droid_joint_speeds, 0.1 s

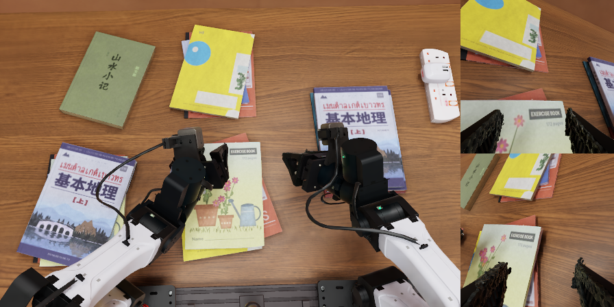R joints 16 63 26 -5 -19 22, 282 -115 123, 61 50 -61, 23 -85 -47, 52. L joints -37 74 23 21 -10 -36, 305 65 118, 79 -36 -50, -12 -89 45, 51. Camera 32 35 897, 32 -1 -95, -3 -100 0

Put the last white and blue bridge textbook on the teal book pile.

[0.99, 0.40, 0.35, -0.04, 0.61, 0.80, 0.42, 1.18, -0.77, -0.28, -0.62, 1.16, 0.67, 0.42]
